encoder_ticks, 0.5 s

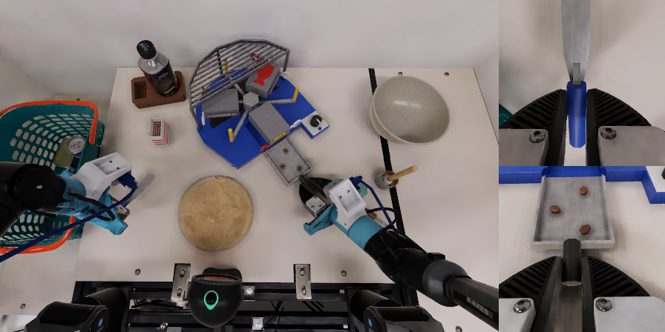R joints 0 89 -6 -40 -44 10, 270 -172 19, 67 46 -59, 57 -82 1, 16. L joints -5 77 -44 0 61 35, 207 274 60, 1 0 -100, -62 -78 -1, 15. Camera 145 -25 588, 30 0 -95, 1 -100 0
2044,3062,1976,1589,1543,2157,16,1989,2928,1544,2052,2743,2442,15

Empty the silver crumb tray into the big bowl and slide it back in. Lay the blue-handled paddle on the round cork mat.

1992,2821,1978,1315,1680,2439,0,1860,2956,1519,2041,2740,2099,0
